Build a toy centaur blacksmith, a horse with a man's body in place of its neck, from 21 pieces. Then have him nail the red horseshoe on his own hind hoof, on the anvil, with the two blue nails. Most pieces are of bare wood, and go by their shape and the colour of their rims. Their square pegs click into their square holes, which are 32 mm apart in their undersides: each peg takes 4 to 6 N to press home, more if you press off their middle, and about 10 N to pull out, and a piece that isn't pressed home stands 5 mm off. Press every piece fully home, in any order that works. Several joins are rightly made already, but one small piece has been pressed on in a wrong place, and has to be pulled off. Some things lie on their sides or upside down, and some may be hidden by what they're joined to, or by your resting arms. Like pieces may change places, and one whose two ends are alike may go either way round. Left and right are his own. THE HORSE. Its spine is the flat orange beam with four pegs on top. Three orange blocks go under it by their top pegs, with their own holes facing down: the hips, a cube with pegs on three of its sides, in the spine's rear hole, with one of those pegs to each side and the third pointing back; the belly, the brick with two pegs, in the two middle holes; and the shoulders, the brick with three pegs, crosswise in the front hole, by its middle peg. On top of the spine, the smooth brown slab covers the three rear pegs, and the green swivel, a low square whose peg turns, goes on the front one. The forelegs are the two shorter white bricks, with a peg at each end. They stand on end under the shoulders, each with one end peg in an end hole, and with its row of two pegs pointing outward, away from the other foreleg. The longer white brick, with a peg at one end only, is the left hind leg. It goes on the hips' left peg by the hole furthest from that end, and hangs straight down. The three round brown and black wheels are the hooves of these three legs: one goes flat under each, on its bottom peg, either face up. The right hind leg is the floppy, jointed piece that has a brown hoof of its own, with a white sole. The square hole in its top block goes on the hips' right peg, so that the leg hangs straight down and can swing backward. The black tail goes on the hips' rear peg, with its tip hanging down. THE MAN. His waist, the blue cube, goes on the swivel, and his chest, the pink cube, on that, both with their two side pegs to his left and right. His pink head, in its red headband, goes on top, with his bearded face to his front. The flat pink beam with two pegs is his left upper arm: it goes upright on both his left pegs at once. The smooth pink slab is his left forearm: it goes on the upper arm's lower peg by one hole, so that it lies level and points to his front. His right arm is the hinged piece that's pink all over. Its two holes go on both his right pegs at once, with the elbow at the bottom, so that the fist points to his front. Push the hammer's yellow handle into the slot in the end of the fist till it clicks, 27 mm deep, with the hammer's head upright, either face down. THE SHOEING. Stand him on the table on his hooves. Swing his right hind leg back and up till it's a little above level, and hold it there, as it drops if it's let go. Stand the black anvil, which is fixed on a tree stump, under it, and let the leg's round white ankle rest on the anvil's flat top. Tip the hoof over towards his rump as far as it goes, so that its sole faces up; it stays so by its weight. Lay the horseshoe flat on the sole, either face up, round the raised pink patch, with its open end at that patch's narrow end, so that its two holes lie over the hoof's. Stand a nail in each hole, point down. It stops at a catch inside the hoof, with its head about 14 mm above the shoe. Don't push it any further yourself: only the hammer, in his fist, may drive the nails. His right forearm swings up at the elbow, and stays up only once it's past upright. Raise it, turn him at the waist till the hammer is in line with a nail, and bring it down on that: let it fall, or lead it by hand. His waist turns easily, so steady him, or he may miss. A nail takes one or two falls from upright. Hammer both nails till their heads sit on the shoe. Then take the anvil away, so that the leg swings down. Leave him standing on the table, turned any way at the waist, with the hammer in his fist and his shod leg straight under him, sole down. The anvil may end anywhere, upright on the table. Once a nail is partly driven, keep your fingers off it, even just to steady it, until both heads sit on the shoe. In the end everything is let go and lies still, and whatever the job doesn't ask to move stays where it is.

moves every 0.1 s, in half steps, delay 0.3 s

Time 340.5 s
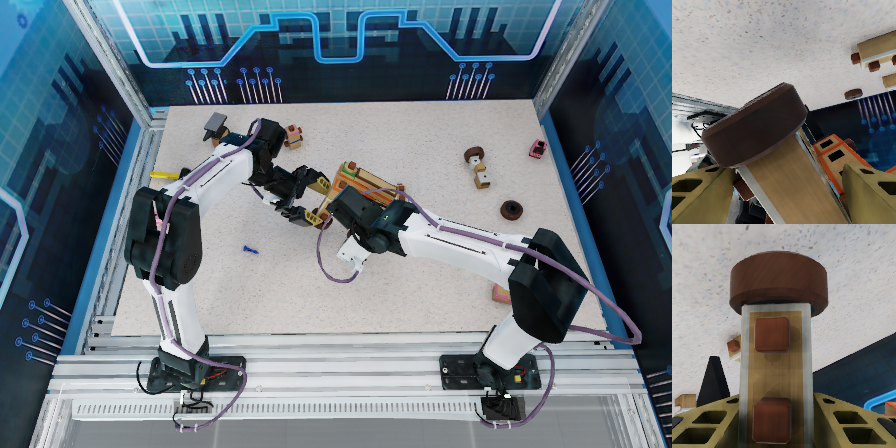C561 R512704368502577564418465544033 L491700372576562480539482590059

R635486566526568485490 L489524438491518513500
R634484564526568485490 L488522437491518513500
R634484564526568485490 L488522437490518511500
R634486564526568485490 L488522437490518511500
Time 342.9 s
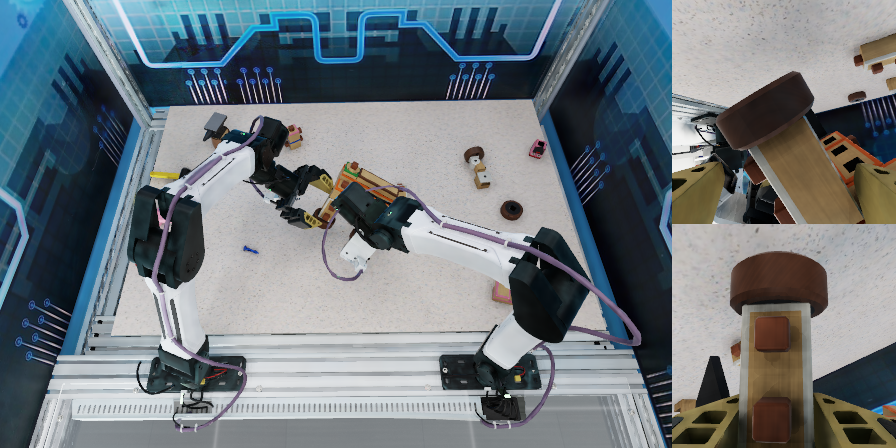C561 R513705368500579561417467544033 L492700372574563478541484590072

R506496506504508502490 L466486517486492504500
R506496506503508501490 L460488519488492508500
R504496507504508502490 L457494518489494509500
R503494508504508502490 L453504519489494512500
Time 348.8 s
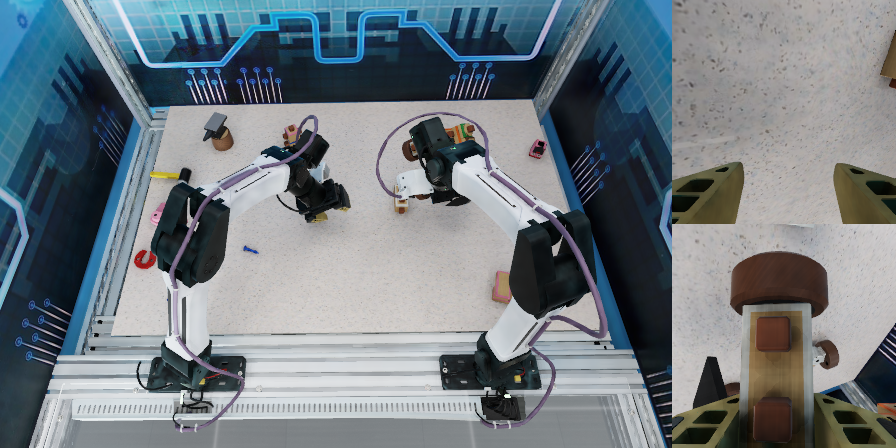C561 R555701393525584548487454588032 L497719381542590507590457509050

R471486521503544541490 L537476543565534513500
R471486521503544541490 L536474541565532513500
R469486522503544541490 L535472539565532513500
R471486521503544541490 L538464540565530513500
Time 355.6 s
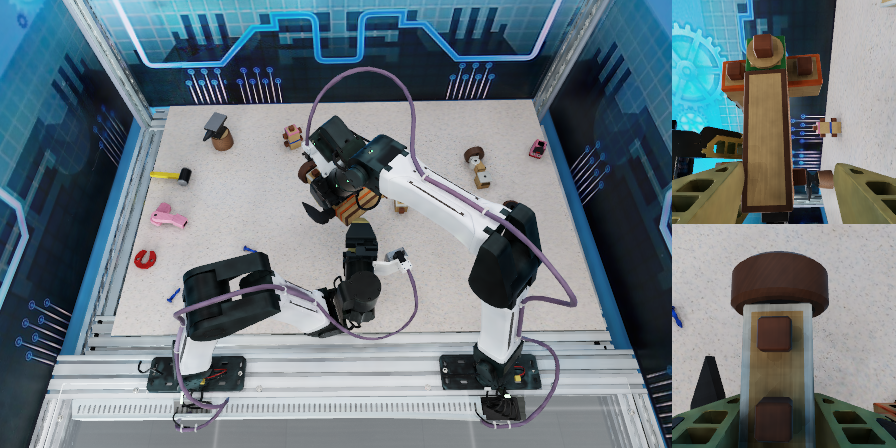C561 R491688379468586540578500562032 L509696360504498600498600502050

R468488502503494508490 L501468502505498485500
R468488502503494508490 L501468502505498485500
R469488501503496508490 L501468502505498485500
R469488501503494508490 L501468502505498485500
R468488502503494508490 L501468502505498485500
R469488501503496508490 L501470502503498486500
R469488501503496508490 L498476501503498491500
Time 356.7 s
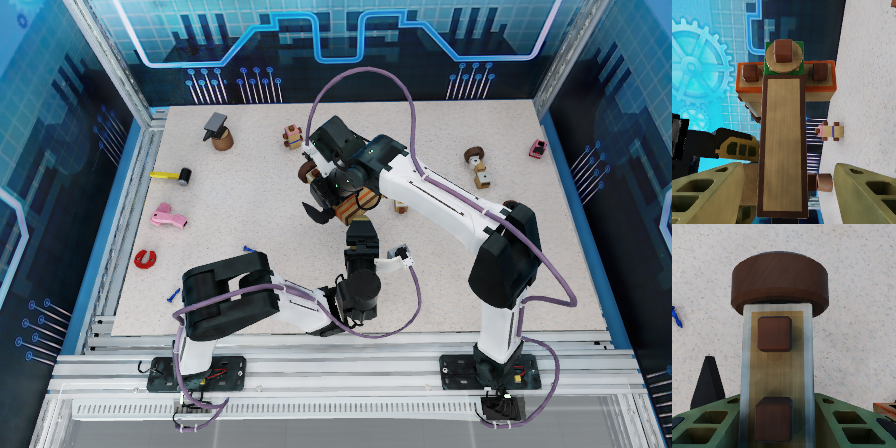C561 R491688379468586540578500562032 L510693361504496600503600504050

R469488501503494508490 L496494500
R468488502503494508490 L496494500
R468488502503494508490 L496494500
R468488502503494508490 L496494500
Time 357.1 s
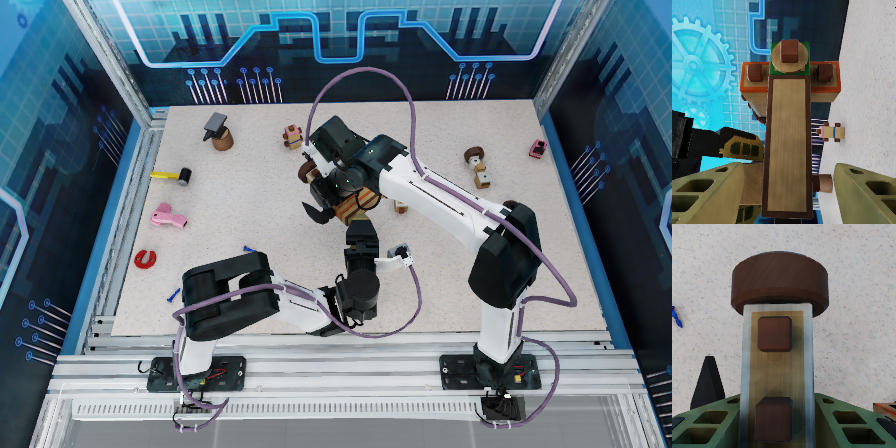C561 R491688379468586540578500562032 L510692361504496600505600504050

R468488502503494508490 L496494500
R468488502503494508490 L509494503496504498500
R471490499502496506490 L523492507493510497500
R479490497503496505490 L525494520494510499500
R488492500 L521504529494510502500
R492494503 L514514536494506506500
R493494504 L512520537495506508500
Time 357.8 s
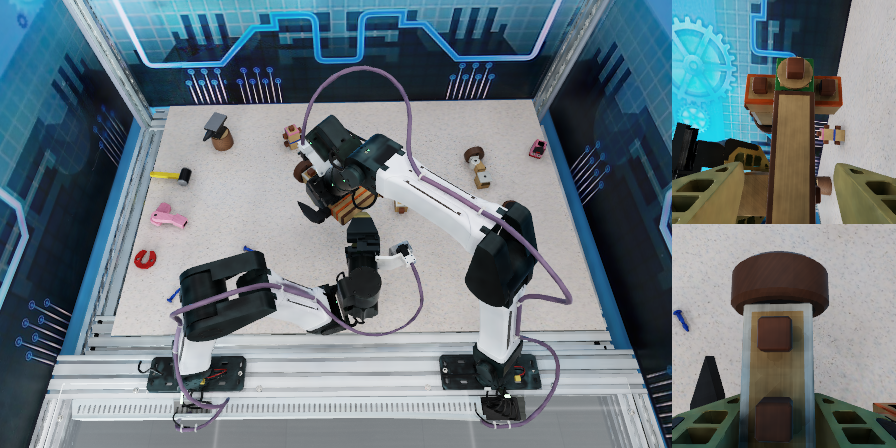C561 R488687379466586539577501564032 L512690362505496600507600504050

R493494504 L514520536495506508500
R493494504 L515526531495506508500
R493494504 L516532525495506510500
R495494503 L517538515493506512500
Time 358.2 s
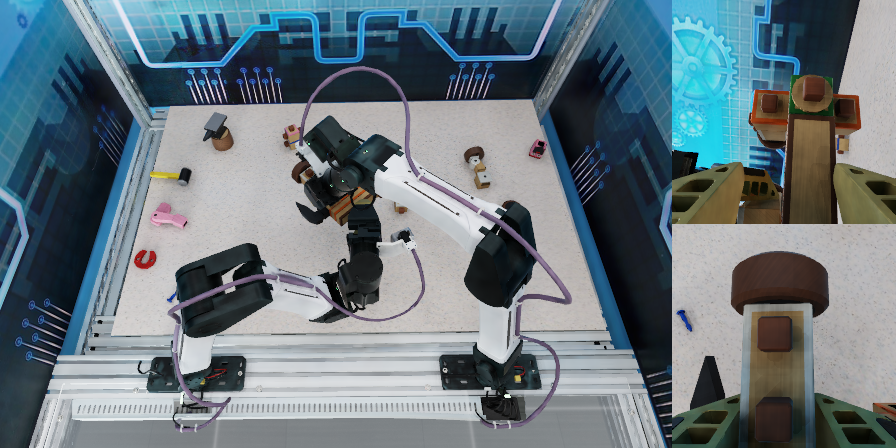C561 R488687379466586539577501564032 L512688368505496600510599504050

R497496502 L514542515493506514500
L514544517493504514500
L513544520493504512500
L510544522493502512500
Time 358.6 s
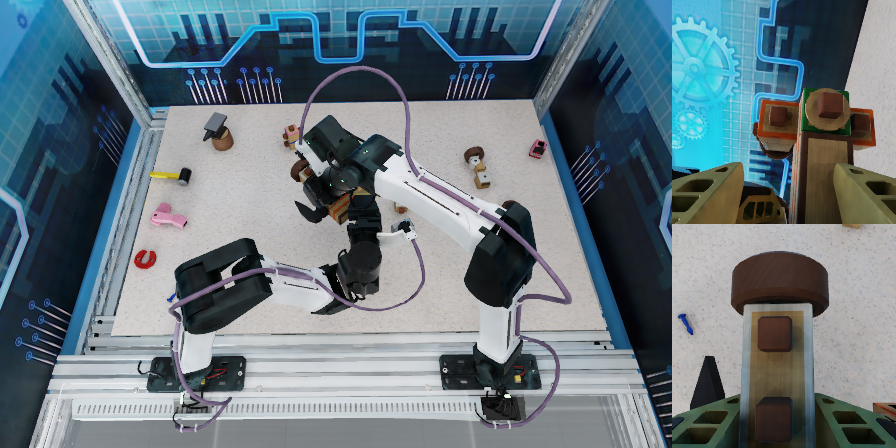C561 R487687379465585540577501564032 L513686371506495600511599504050

L509544521493502512500
R502502496 L507544515493502512500
R504504495 L505544511493500512500
R504504495 L504544509493500512500
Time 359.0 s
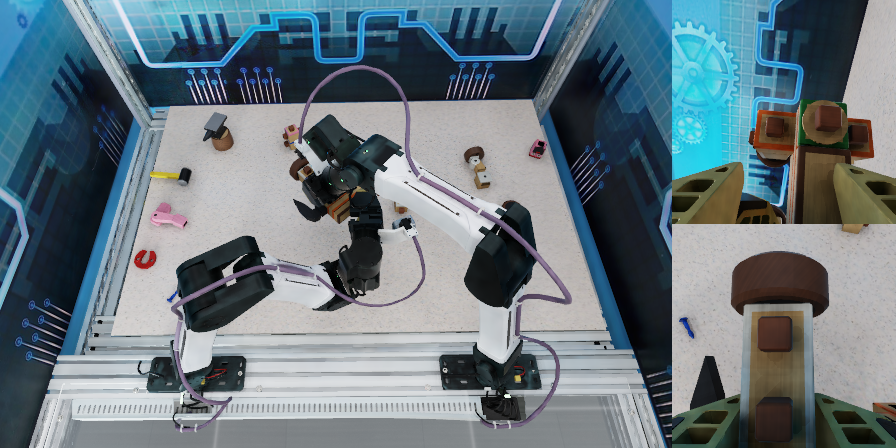C561 R486686380464584541577502564032 L514686373508495600511599504050

R504504495 L504544509493500512500
R504504495 L503544508493500512500
R504504495 L503544508493500512500
R504504495 L503544508493500512500
R504504495 L503544508493500512500
R504504495 L503542508493500512500
R504504495 L500538507493498512500
R505504497 L498526504495498508500
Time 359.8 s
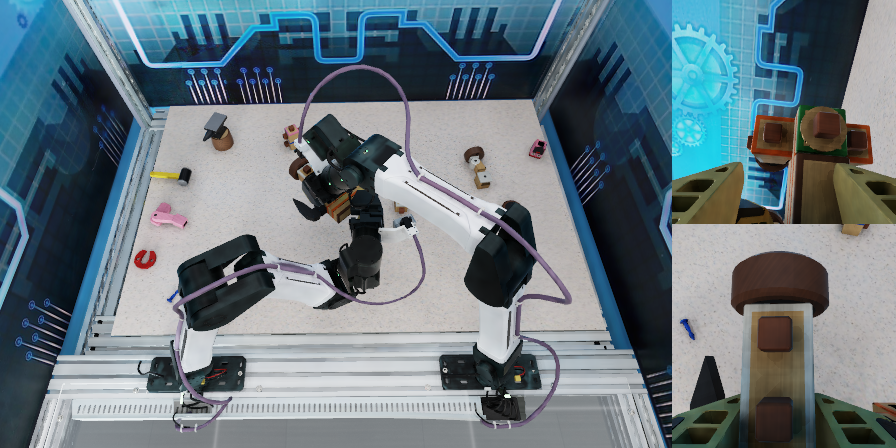C561 R486686380464584541577502564032 L514686374509495599511599504050

R506504498 L498516501
L503512498
L504512495
L504512495
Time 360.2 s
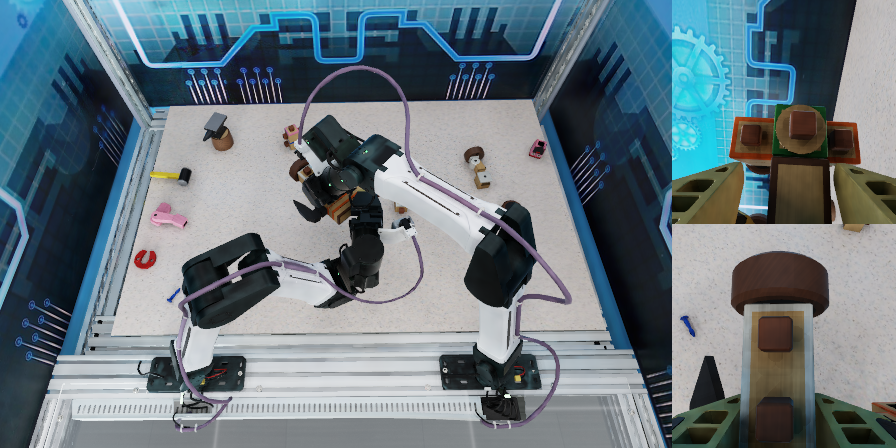C561 R487686379465584540577502564032 L514690375508497600507600502050

L504512495
L504512495
L504512495
L502510496
L502506496
L502502496
L504502495
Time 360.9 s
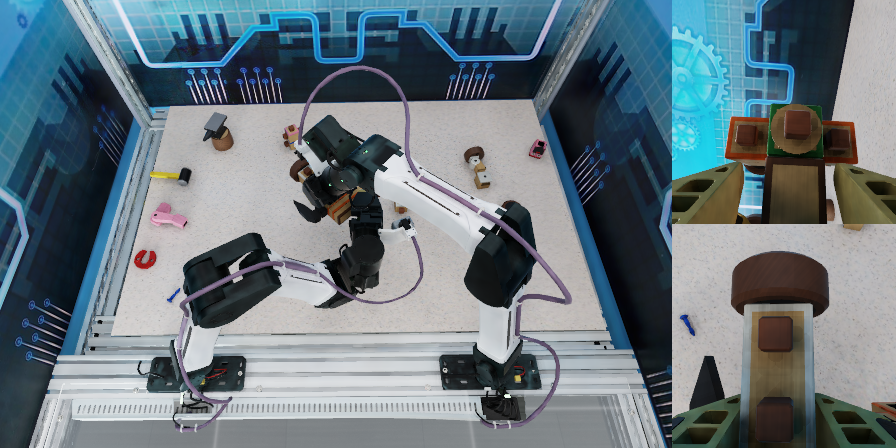C561 R487686379465585540577502564032 L514691376508498600506600502050

L504502495
L504502495
L502502496
L502500496
hold
R498496501
R498496501
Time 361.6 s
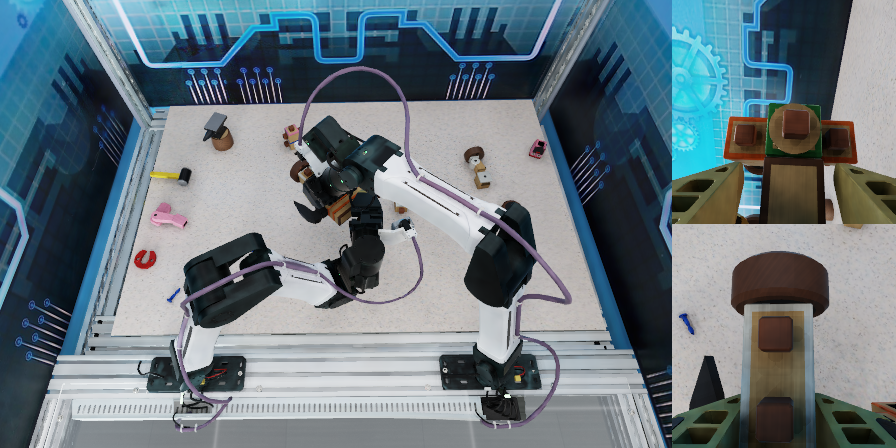C561 R487687379465585540577501564032 L514692376508498600506600501050

R498496501 L497502499499500503500
R498496501 L493502500
R499496503 L488502500500498504500
R499496503 L485504498500496504500
R498496501 L480504499500496507500
R498496501 L476506499501496509500
R498496501 L476506499501496509500
R499496503 L477504498500496507500
R498496501 L480498499502496503500
R499496503 L481498500
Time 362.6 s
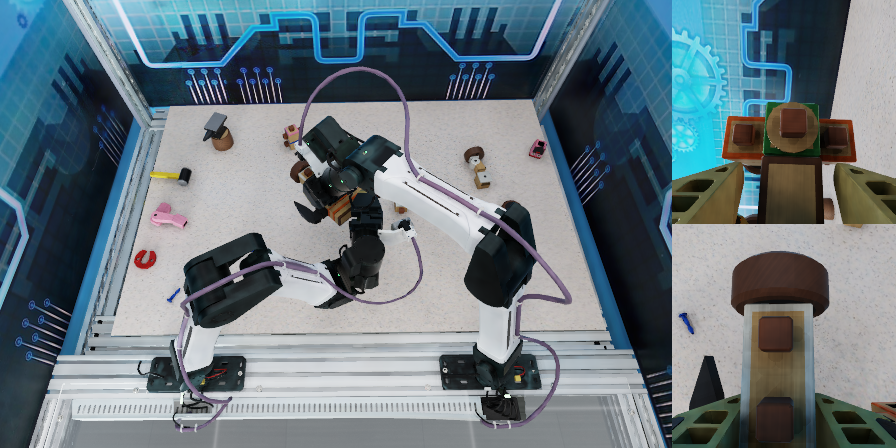C561 R487687379465585540577501564032 L514692375508499600505600501050

R498496501 L481498500
R499496503 L481498500
R498496501 L481498500
R499496503 L481498500
R498496501 L482494502
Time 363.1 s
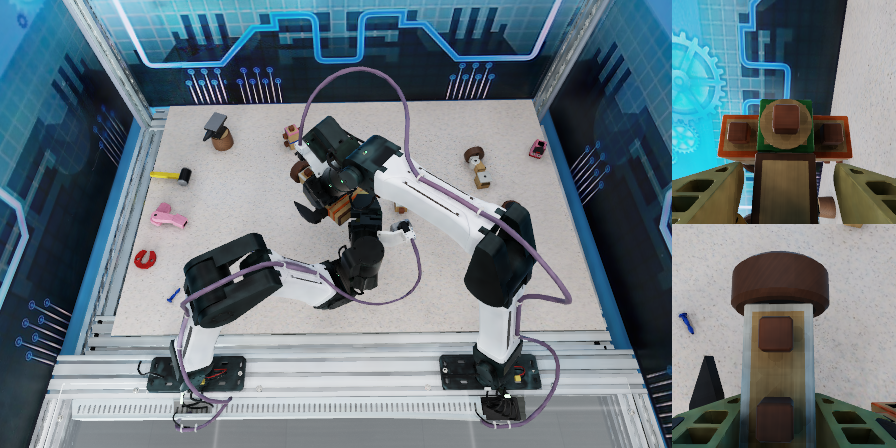C561 R487687379465585540577501564032 L513693375508499600503600501050

R498496501 L487490501
R498496501 L493488500
R499496503 L494488499
R499496503 L494488499
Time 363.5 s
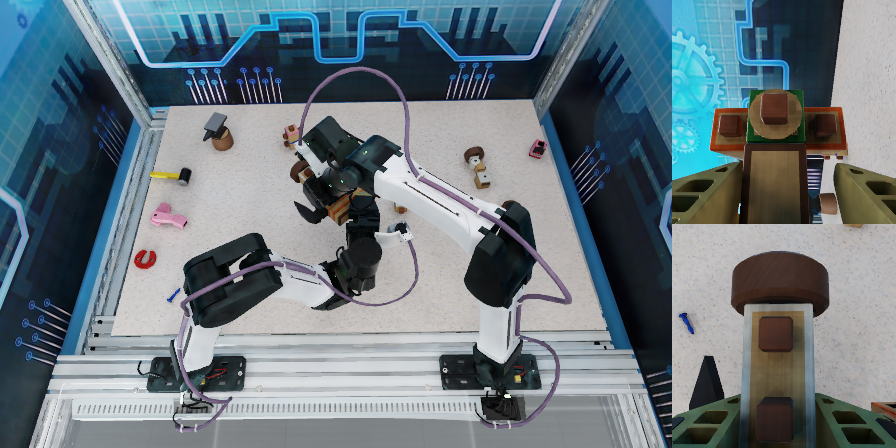C561 R487687379465585540577501564032 L512694375507499600501600501050

R498496501 L496490498
R498496501 L497488499
R498496501 L497488499
R499496503 L497488499
R498496501 L497488499
R498496501 L497488499
R498496501 L497488499
R499496503 L497490499
R499496503 L497490499
R498496501 L497490499
R498496501 L497492499
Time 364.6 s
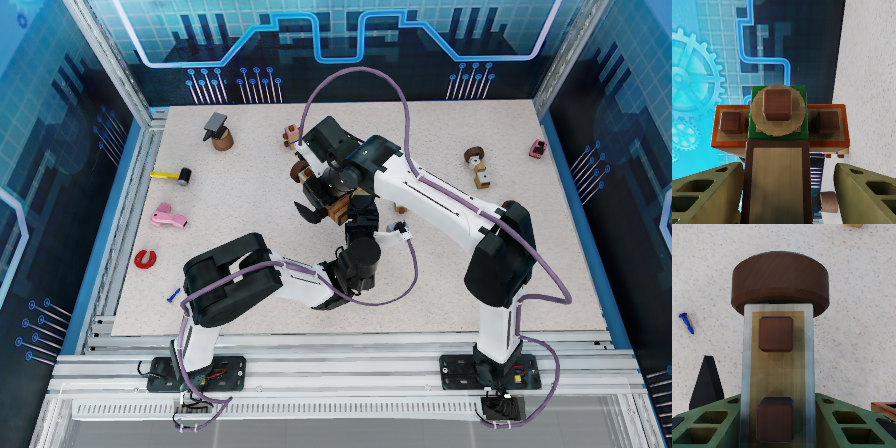C561 R487687379465585540577501564032 L511694375507499600501600501050

R498496501 L497492499
R499496503 L496490500
R498496501 L494486502
R498496501 L494486502
R498496501 L496486500
R499496503 L497490499
R499496503 L497492499
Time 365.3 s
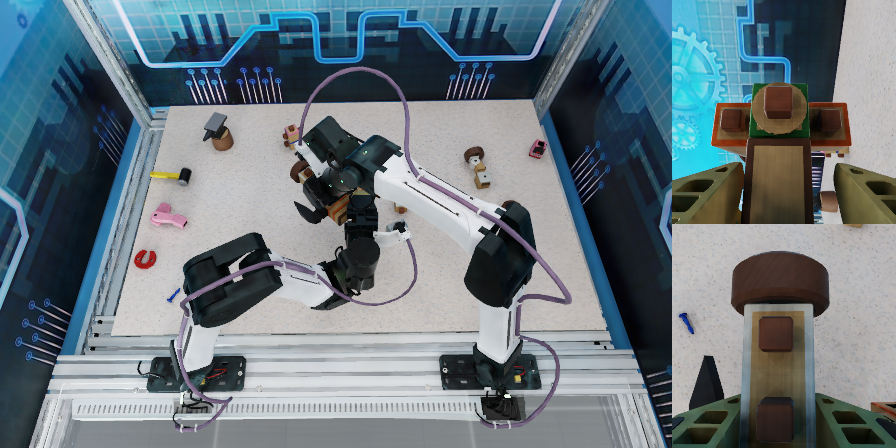C561 R487687379465585540577501564032 L511694376506498600501600501050

R498496501 L500494500
R498496501 L500496500
R498496501 L500496500
R498496501 L500496500
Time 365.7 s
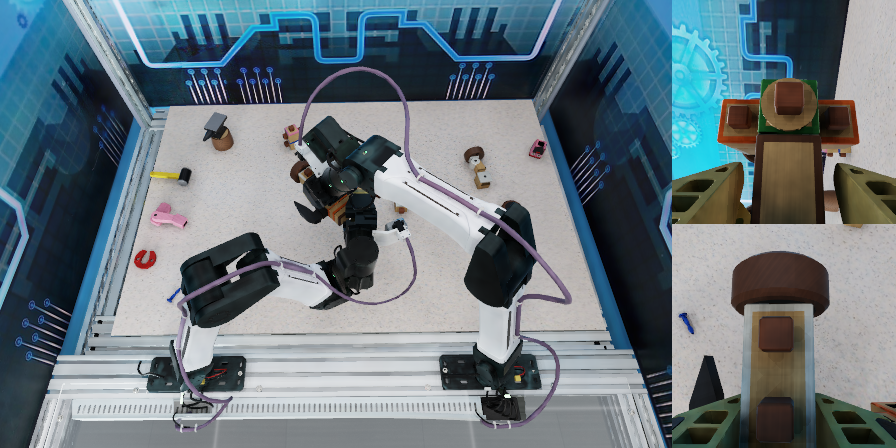C561 R487687379465585540577501564032 L510693376506498600502600502050

R499496503 L500496500
R499496503 L500496500
R499496503
R498496501
R498496501
R498496501
R498496501
R498496501
R499496503
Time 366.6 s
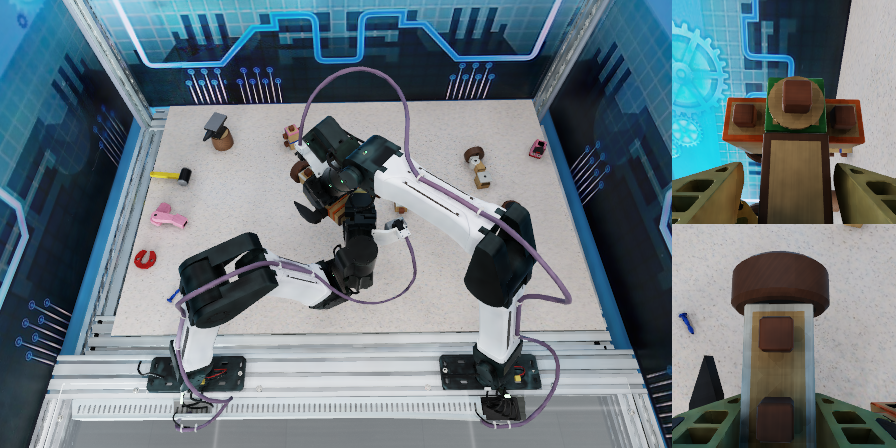C561 R487687379465585540577501564032 L510692376506498600503600502050

R499496503
R498496501
R498496501
R498496501
R499496503
R499496503
R499496503
R498496501
R498496501 L500502500498498501468
R498496501 L500502500498498501468
R498496501 L500502500498498501484
L500498500499500498487
L502498499499500498487
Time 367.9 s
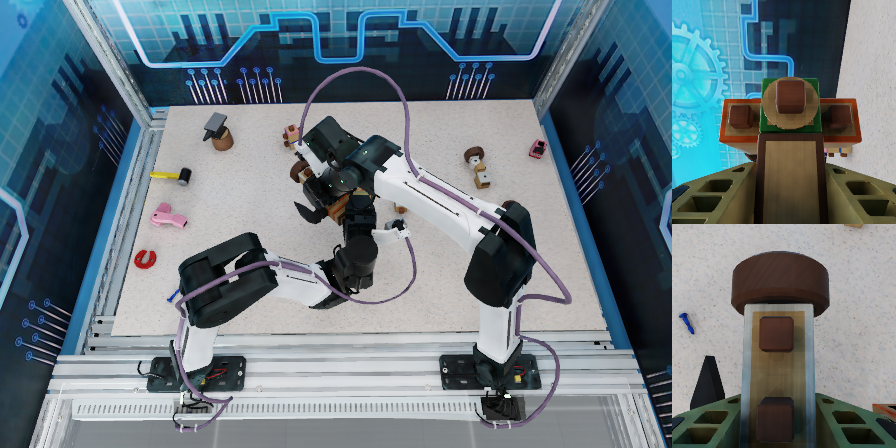C561 R487687379465585540577502564032 L510692376506498600502600502033

L500498500501498497487
hold
hold
hold
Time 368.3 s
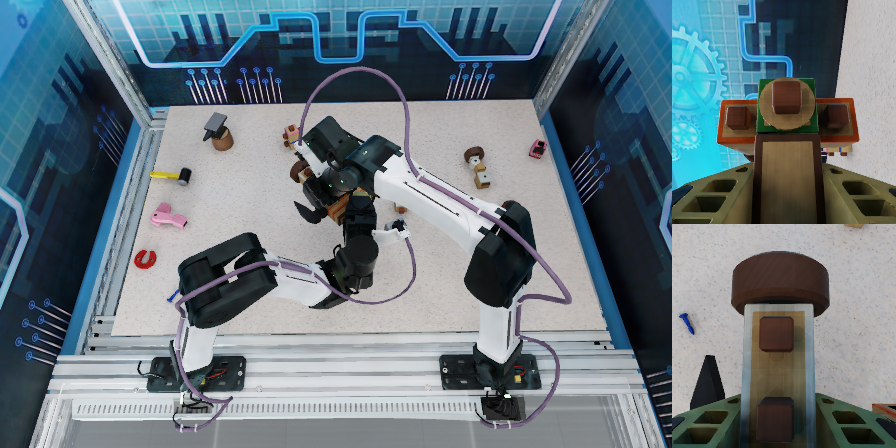C561 R487687379465585540577502564032 L510692376507499600501600501031

hold
hold
hold
hold
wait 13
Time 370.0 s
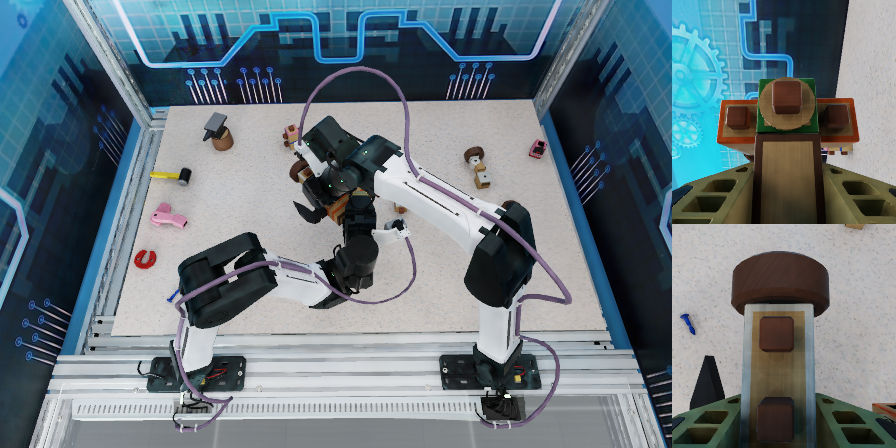C561 R486687379465585540576502564032 L510692376506498600501600502031

R501500502500500500540
R501500502500500500540
R502504499497500499531 L504500500
R508518490494500494507 L507498500
R510526486491500494500 L507498500500504504490
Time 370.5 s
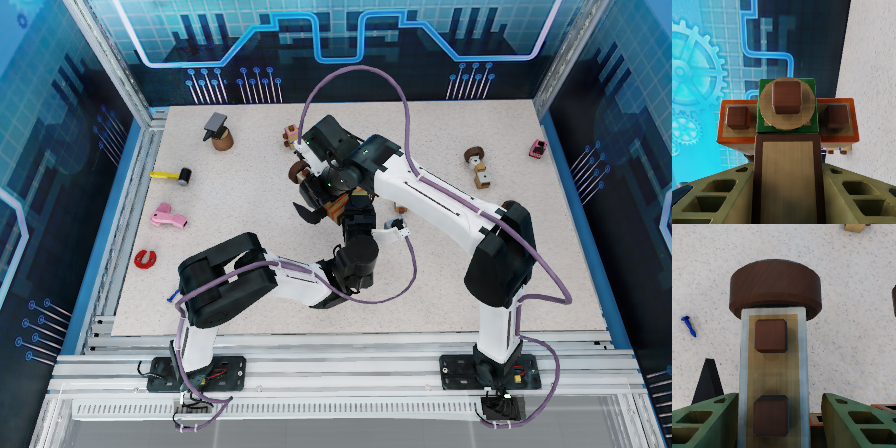C561 R486685379464583541577502564057 L509692376504498600503600502031

R510528486491498494500 L507498500500504504490
R510528486491498494500 L507498500500506504490
R509528485491498494500 L507498500500504504490
R509528485491498494500 L507498500500504504490
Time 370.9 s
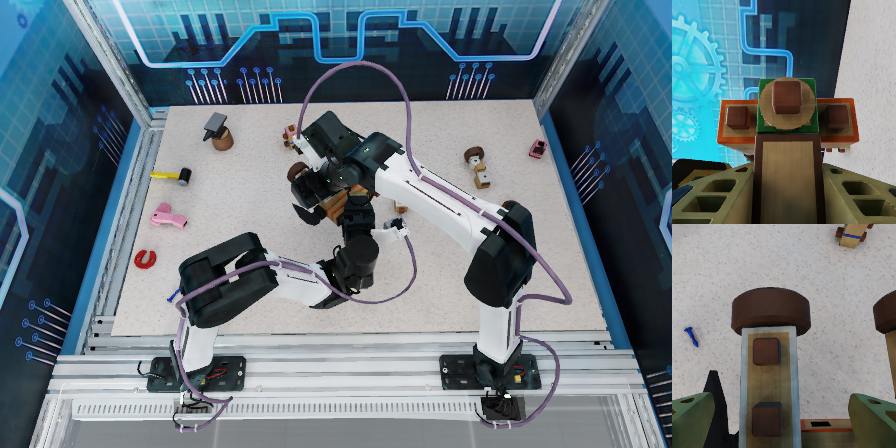C561 R485683381462582543577501564075 L509692376504498600504600502031

R511528484490498492500 L509498499500506504490
R520506473490498492500 L507498500500506504490
R530482462490498492500 L507498500500504504490
R548462457490502492500 L508498479500506504490
R567454452489504490500 L507498455500506504490
R570468453485506488500 L503498448
R582500476481512486500 L498496435497504502490
R594530502478518484500 L490488433
R603548517478524484500 L484480430495500496490
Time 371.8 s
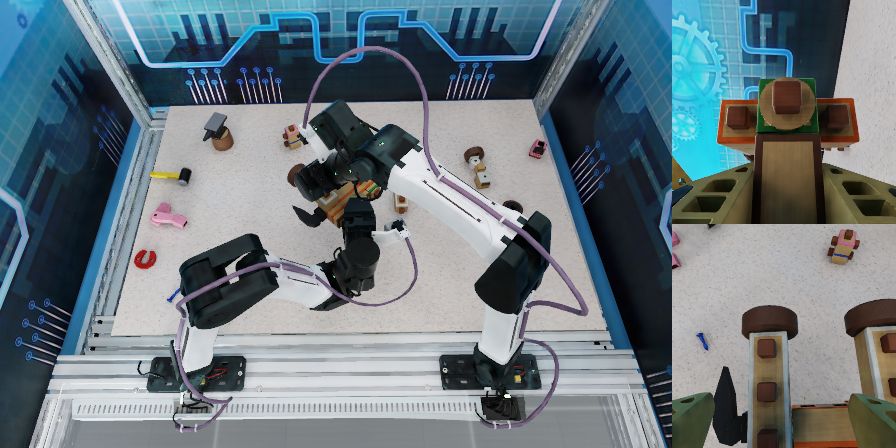C561 R488671378459578547577502564075 L510693373504499600503600501031

R602552518477524486500 L482480450492498495490
R597550514478524488500 L479486471489496498490
R594556513477522486500 L478496488487496499490
R593562516475524487500 L480500494486496500490
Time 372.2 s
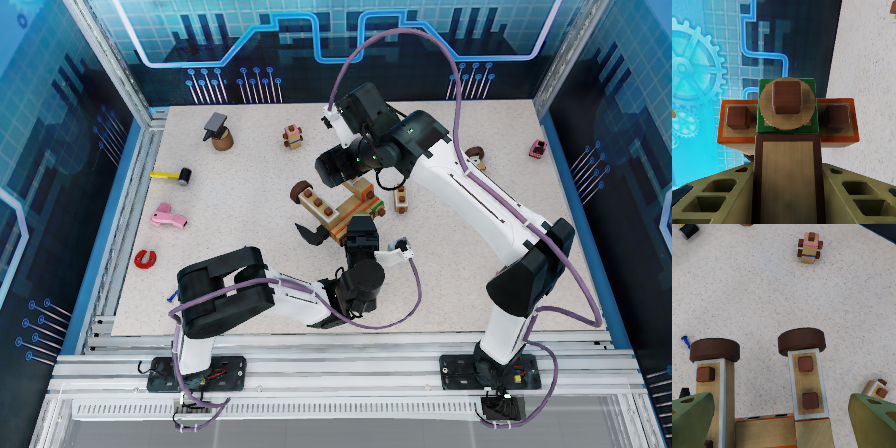C561 R500665383464578551583502556075 L511693363505500600507600500031

R593566516474524488500 L483494499486496500490
R592566514474524488500 L485486503486496497490
R591568513475524490500 L483480504484496494490
R589568512473522491500 L480482506483496492490
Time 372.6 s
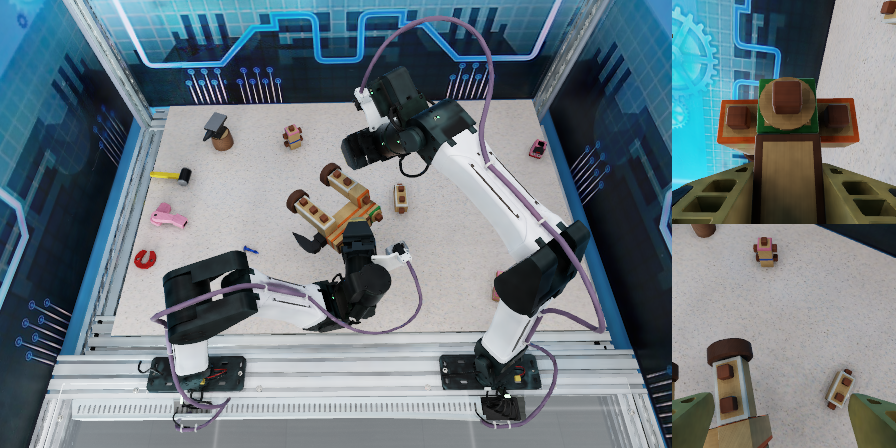C561 R514664390471578556590502544075 L509694361503505600512599495031

R589570512473524491500 L478484510481496493490
R588576508472526494500 L476488511481496493490
R586586504472526494500 L473490510479496492490
R585594503472528494500 L472488508479496492490
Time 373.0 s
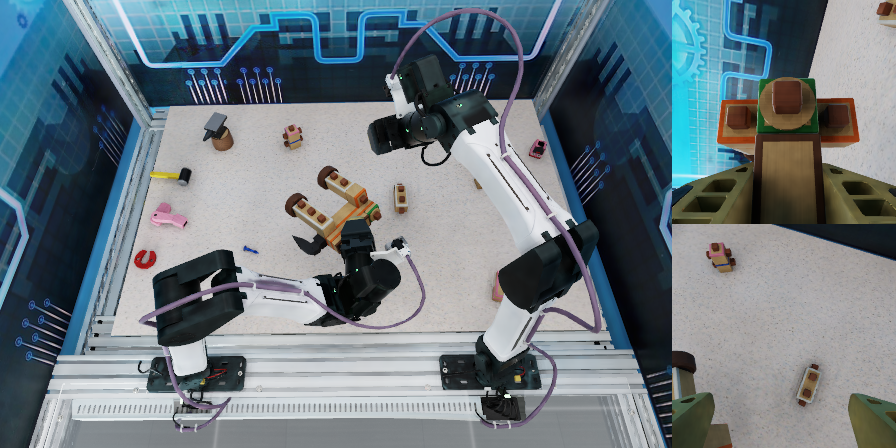C561 R528664398479578559595502532075 L509693361501511599520597489031

R582600495473530496500 L469486508476494489490
R577600491478532500500 L466484510474494488490
R574598486481532500500 L463484509473492487490
R574594481486534500500 L460484509473492487490
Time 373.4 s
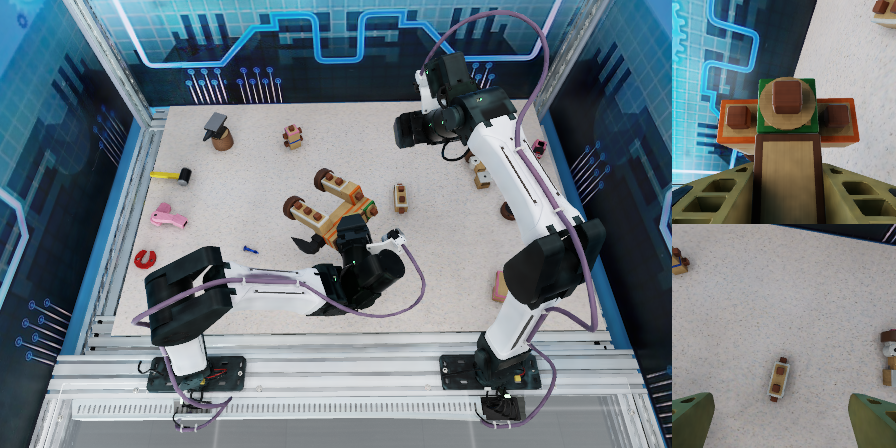C561 R543669402488581558598502518075 L507694363500520598528594481031

R572588482488534500500 L459486507473492487490
R572592480488536500500 L458486505473492487490
R574594481488536503500 L460484504471492485490
R575596480488536503500 L461480506471492485490
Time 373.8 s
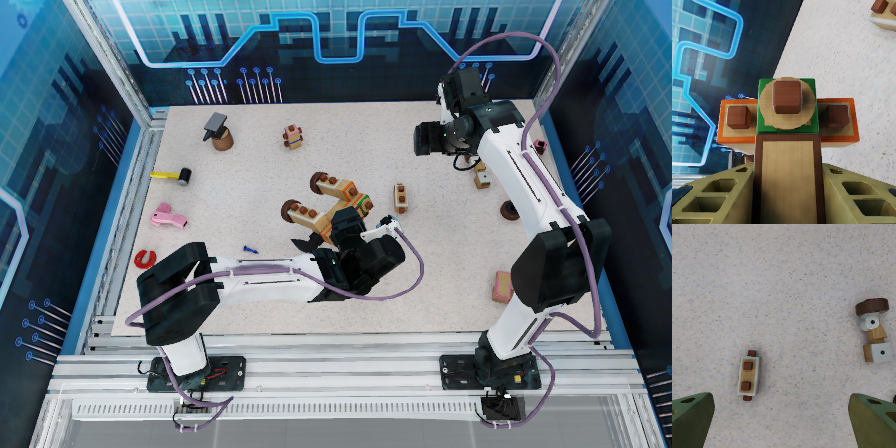C561 R555679401498583556600501501075 L505694365498531595539588472031

R574596479488536503500 L462478503471492485490
R573596477487536501500 L462480503471492485490
R571594474487536501500 L461480502471492485490
R573596472487536501500 L460480500471494485490
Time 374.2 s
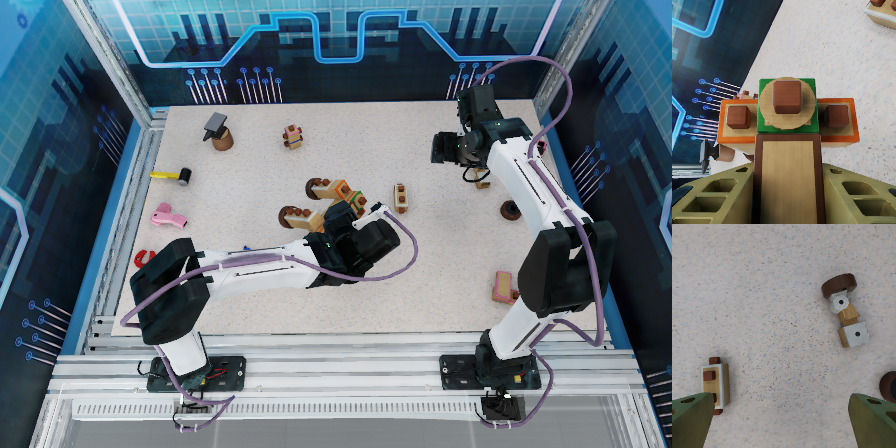C561 R567689401507583555599502484075 L502694368498544590550578463031

R564608466487534501500 L460478500469494482490
R553620461485534503500 L460476500470494479490
R537614462485528503500 L466474498474494481490
R492590465485512503500 L466476496475496483490
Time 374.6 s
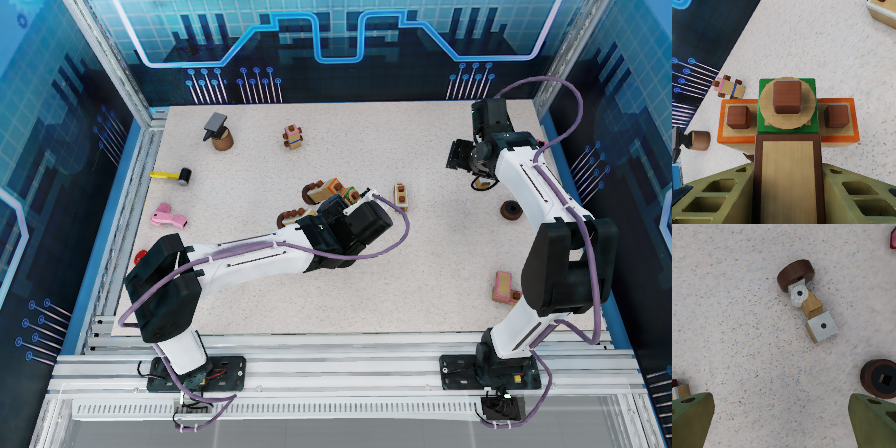C561 R579697400517583553594502467075 L499695370498555583560567457031

R452574466485496503500 L470476493474496481490
R423570461484486501500 L468476494471496481490
R404568457481478500500 L468472494473496480490
R406562453480478499500 L470470493473496480490
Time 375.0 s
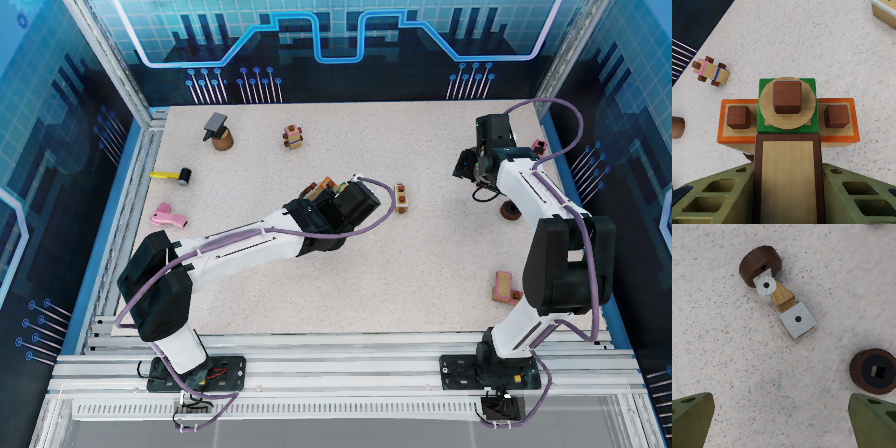C561 R583704398522582552590503457075 L496695373501565576570554453031

R413556453480478499500 L470472491473498480490
R445556455480486499500 L477474486479500485490
R445556455480486499500 L479474485478500484490
R438556454481484496500 L479474485476500482490
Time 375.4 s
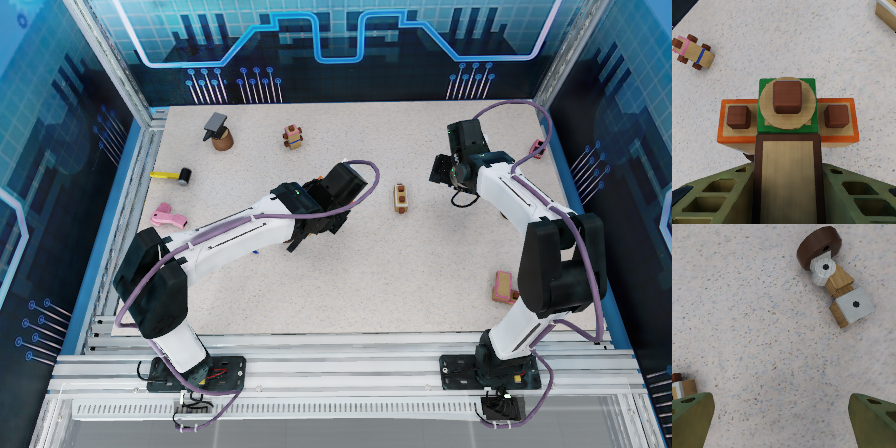C561 R568706398515582555595504469075 L493695375504574567578540451031

R419556452481478496500 L476472489474498478490
R440556455481484496500 L478474488480500484490
R445558462481486496500 L480478484478502484490
R441562467482484495500 L482480483475502480490
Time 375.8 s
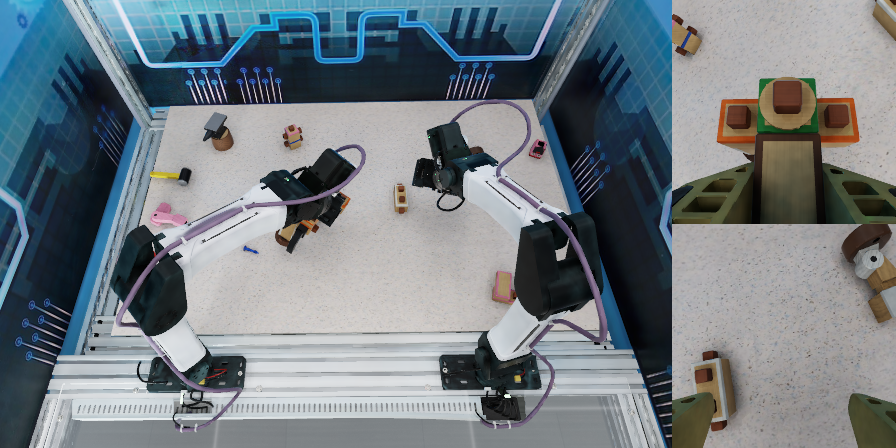C561 R557706397509582557598504479075 L491694377509579560583528451031

R427566468482480495500 L481478486473500477490
R446588487482484495500 L477478491468498473490
R474608505482492495500 L479482490463498469490
R497598502481496493500 L479486490458498465490
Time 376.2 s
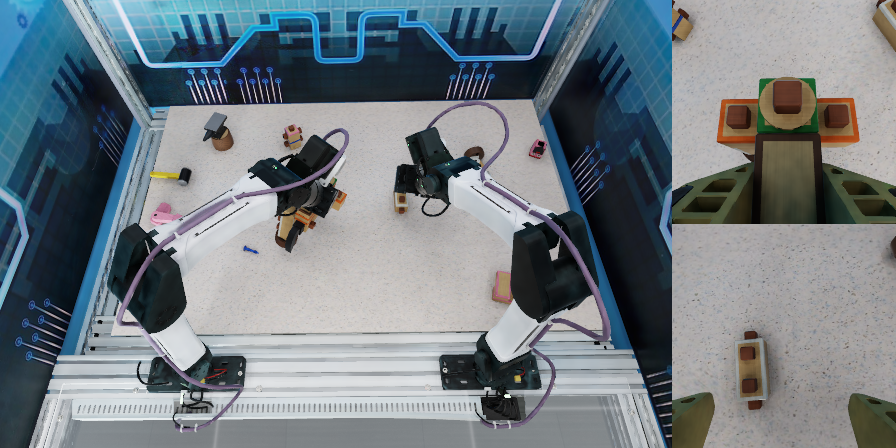C561 R545706395504582557599504489075 L488693379513583554587516453031

R501578490482498495500 L481494486453498464490
R503554482485496495500 L485502481450498463490
R504548481485496495500 L489504479449500461490
R507550477482496495500 L491500475448500460490
